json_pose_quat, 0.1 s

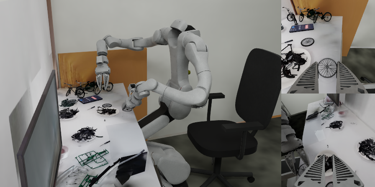R 468 -158 164, 18 69 -71, 92 -38 -14, 21. L 320 -90 29, 3 -76 -64, -100 -3 -1, 60. Camera 884 1682 809, -33 -88 -34, -94 35 0
{"right": {"position": [0.468, -0.158, 0.164], "rotation": [0.264, -0.781, -0.492, -0.279], "gripper": 0.021}, "left": {"position": [0.320, -0.090, 0.029], "rotation": [0.291, 0.651, -0.631, 0.306], "gripper": 0.060}}

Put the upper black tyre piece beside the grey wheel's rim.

{"right": {"position": [0.473, -0.152, 0.168], "rotation": [0.247, -0.757, -0.539, -0.273]}, "left": {"position": [0.322, -0.085, 0.040], "rotation": [0.293, 0.651, -0.631, 0.304], "gripper": 0.057}}
